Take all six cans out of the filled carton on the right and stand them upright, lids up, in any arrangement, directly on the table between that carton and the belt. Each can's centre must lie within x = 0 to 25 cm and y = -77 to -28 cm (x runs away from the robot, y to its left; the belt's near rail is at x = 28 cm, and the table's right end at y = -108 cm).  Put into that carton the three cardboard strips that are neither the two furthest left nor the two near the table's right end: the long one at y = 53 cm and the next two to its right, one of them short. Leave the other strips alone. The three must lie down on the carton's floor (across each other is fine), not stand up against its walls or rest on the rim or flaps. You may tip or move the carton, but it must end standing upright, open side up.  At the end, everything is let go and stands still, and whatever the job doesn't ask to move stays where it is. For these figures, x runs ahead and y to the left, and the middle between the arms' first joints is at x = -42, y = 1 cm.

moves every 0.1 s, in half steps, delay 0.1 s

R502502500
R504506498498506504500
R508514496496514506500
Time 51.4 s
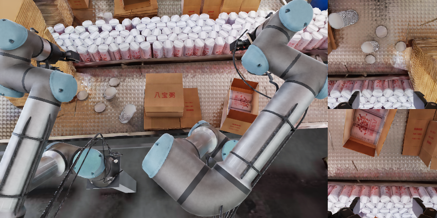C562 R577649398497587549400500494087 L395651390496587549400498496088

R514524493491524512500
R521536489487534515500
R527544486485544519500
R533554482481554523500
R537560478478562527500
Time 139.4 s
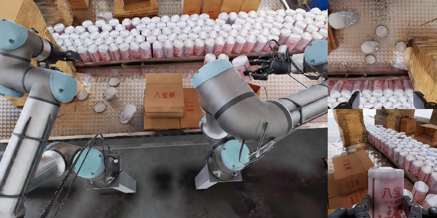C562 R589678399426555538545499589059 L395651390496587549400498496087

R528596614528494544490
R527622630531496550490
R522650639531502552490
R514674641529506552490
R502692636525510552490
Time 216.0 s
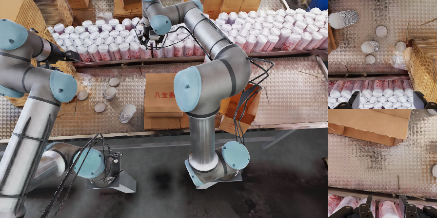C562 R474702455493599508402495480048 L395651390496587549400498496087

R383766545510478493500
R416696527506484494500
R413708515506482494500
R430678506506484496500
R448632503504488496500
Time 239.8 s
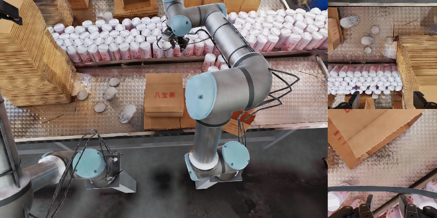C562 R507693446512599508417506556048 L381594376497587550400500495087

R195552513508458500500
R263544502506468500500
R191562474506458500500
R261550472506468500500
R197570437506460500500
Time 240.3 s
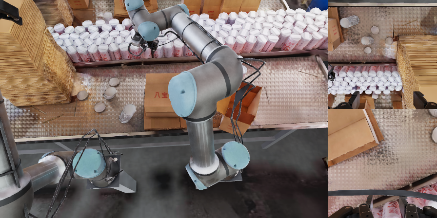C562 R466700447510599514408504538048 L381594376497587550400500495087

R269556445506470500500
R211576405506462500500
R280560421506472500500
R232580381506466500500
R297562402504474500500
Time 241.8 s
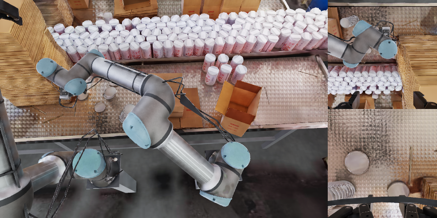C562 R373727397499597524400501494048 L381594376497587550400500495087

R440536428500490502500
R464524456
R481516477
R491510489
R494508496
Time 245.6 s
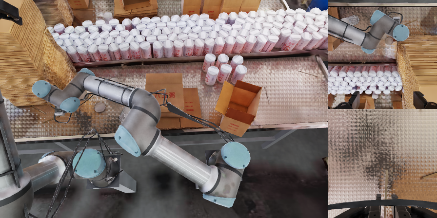C562 R359749391498597524400500491020 L381594376497587550400500495087

R498514506
R498512506
R498512506
R498510504
R500512504
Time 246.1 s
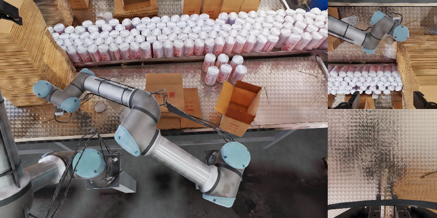C562 R358751392497597524400500491020 L381594376497587550400500495087

R500512502
R500512502
R500512500
R500512500
R500512500
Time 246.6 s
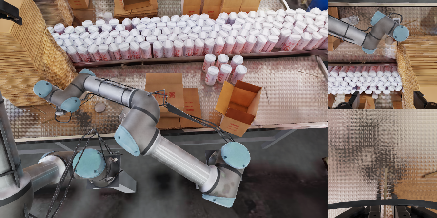C562 R358751392497597524400499491020 L381594376497587550400500495087

R500514498
R502514498
R502512498
R502512498
R500510498
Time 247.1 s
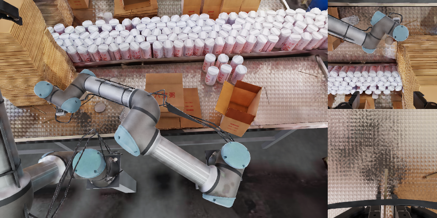C562 R358753392497597524400499491020 L381594376497587550400500495087

R500508500
R500506500
R500504500
hold
hold
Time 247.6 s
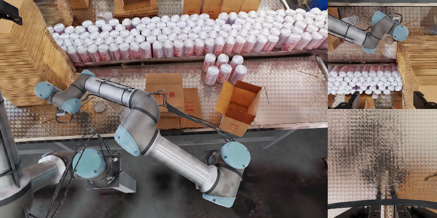C562 R358754392498597524400500491020 L381594376497587550400500495087

hold
R500500500
R500502500
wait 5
R500500498
R500500498500502498480
R500500498500502498480
R500500500500502498480
hold
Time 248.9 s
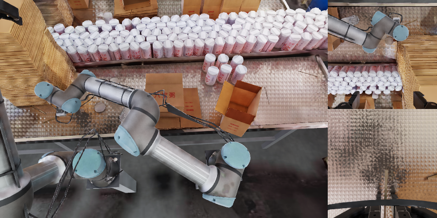C562 R358754392498597524400500492009 L381594376497587550400500495087

R500500498500500500491
R500498498
hold
hold
hold
hold
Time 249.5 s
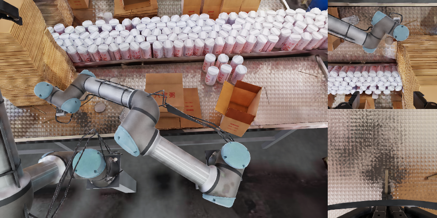C562 R358754392498597524400500492003 L381594376497587550400500495087

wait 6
R500486498
R500474498
R500474498
R500474500
R498478502
R498484502
R498486502
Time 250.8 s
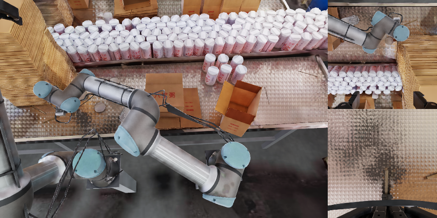C562 R359752392499597524400501492003 L381594376497587550400500495087

R498488502
R498490502
R498492500
R500496500
hold
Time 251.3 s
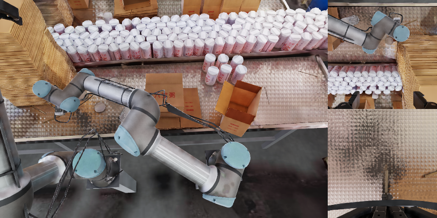C562 R358750392498597524400500492003 L381594376497587550400500495087

hold
hold
R500504500
hold
hold
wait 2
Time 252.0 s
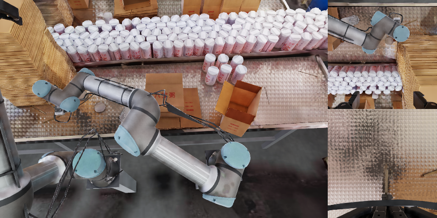C562 R358750392498597524400500492003 L381594376497587550400500495087

R502504500
R502504500
hold
hold
R507496510
R530480540500506500497
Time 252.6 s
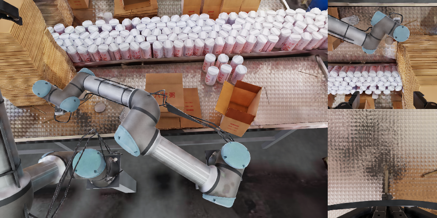C562 R358751392498597524400500492003 L381594376497587550400500495087

R563454586498512500497
R610418641498520500497
R667384694496528498497
R645400663496524498497
R695380689496530498497
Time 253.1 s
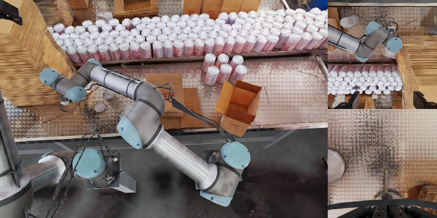C562 R370743407501597523400501499003 L381594376497587550400500495087

R650408639498522500497
R713382670496530500497
R669408628496524500497
R743380656494534500497
R694404617496526500497
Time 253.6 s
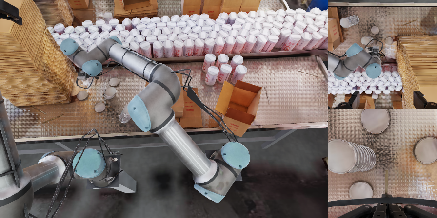C562 R400727434505598520401502515003 L381594376497587550400500495087

R777376638494536500497
R718404603496528500497
R804378610494540500497
R738404578496530500497
R679428552496524500497
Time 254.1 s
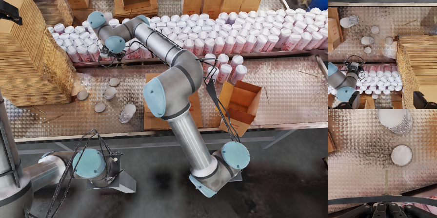C562 R438711452509598516405504532003 L381594376497587550400500495087

R752408548496532500497
R698428533496524500497
R803400525494538502497
R742420514496530502497
R823404486494544502497
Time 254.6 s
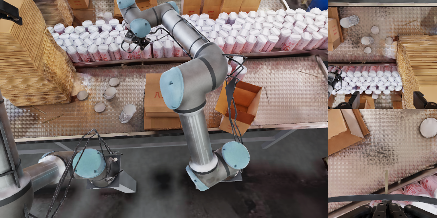C562 R474699459511599512411505546003 L381594376497587550400500495087

R750426480496534502497
R816416444494544502497
R741436448494534502497
R796430407494544504497
R723448421496534504497
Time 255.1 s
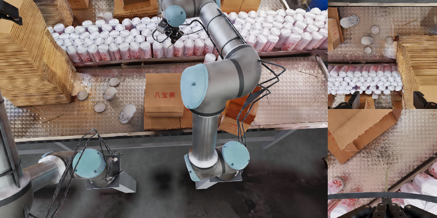C562 R516688454513599506423506563003 L381594376497587550400500495087

R764448375494544504497
R696462397496534504497
R727464351494544506497
R667474381496534504497
R690480337496542506497
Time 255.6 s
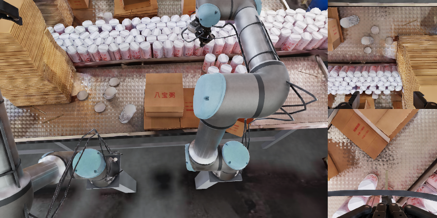C562 R552682437511599500437507578003 L381594376497587550400500495087

R692490301496550506497
R652494332496540506497
R643506308496546506497
R624518299496546506497
R608530286498550508497
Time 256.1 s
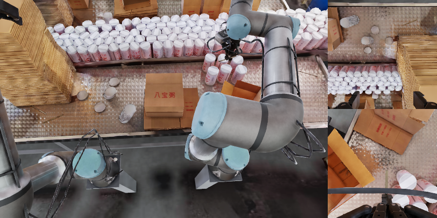C562 R577681411508600496456507590003 L381594376497587550400500495087

R588540289498550508497
R565546305498546508497
R544548334498540506497
R526542369500532506497
R513532409500524504497
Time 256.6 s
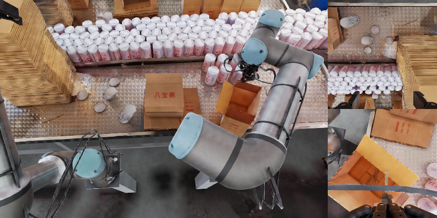C562 R588687381503600493479508597003 L381594376497587550400500495087

R505522442500516502497
R502512468500508500497
R501506484
R500502492
R500500496
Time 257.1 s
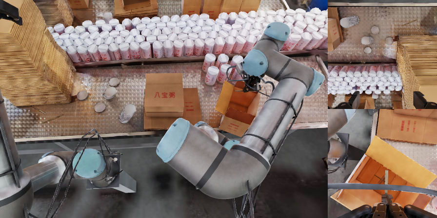C562 R589690374501600492485508599003 L381594376497587550400500495087

hold
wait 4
R504512502
R514548507500504502497
R524600509500508502497
R532656508500512502497
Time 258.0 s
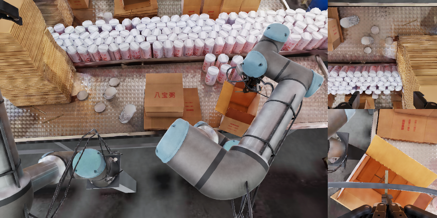C562 R590693374502600493486508599003 L381594376497587550400500495087

R532704500500514502497
R525736485500516504497
R510746469500518504497
R495734456500516504497
R483702449500516502497
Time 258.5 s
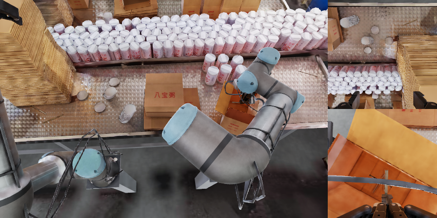C562 R594725373500600492493508599003 L381594376497587550400500495087

R481652455500512502497
R482598467500508502497
R487556479
R493530488
R496514494
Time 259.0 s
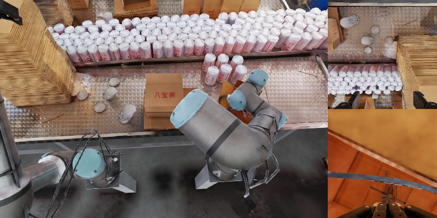C562 R592742368499600492498508600003 L381594376497587550400500495087

R498508498
hold
hold
hold
R500498500500500500540
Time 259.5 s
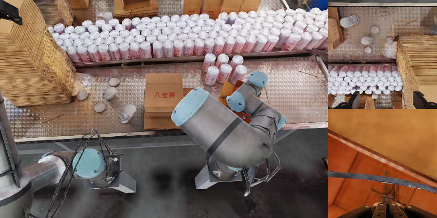C562 R592744367498600492498508600003 L381594376497587550400500495087

R500496500500500500540
R500496500500500500540
R500496500500500500540
R502498502500500498535
R502498502500500498520
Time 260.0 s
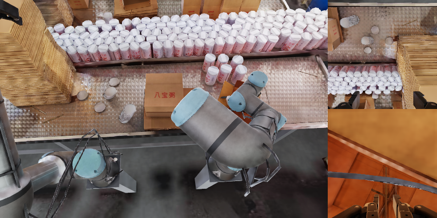C562 R592744367498600492498508600041 L381594376497587550400500495087

R500500500500500498506
R502500500500500500505
hold
hold
hold
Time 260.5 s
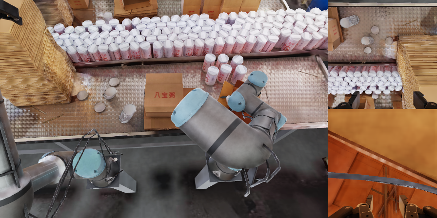C562 R592744367498600492498508600048 L381594376497587550400500495087

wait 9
R502490504
R505466514
R509428525
R508382535
R504338540
R494304536
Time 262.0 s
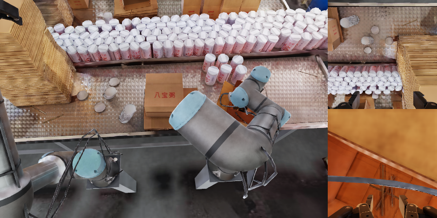C562 R593734371498600492498508600048 L381594376497587550400500495087

R482286527
R471286514
R464306502
R466348496
R474398493
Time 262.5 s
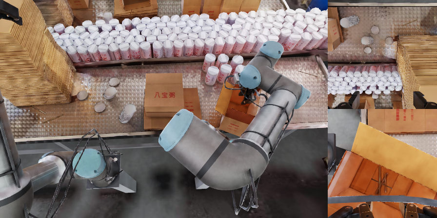C562 R590704374498600492498508600048 L381594376497587550400500495087

R482440495
R490470495
R494486498
R498494500
hold
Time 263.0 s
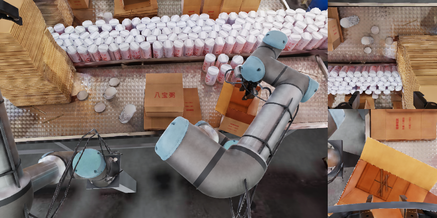C562 R588697373498600492498508600048 L381594376497587550400500495087

hold
hold
hold
hold
hold
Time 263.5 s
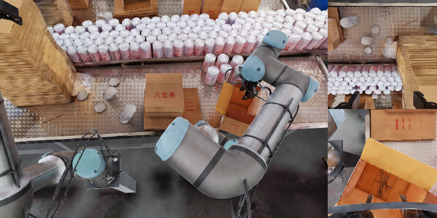C562 R588696373498600492498508600048 L381594376497587550400500495087

hold
hold
hold
hold
hold
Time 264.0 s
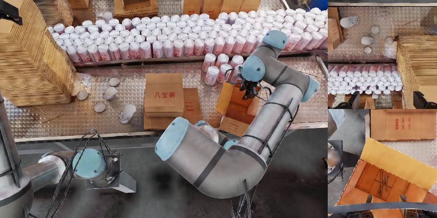C562 R588696373498600492498508600048 L381594376497587550400500495087

hold
hold
hold
hold
hold
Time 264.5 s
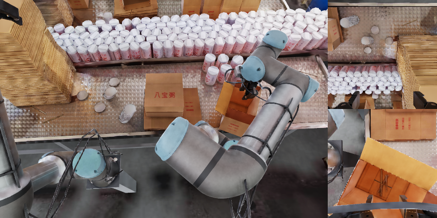C562 R588697373498600492498508600048 L381594376497587550400500495087

done
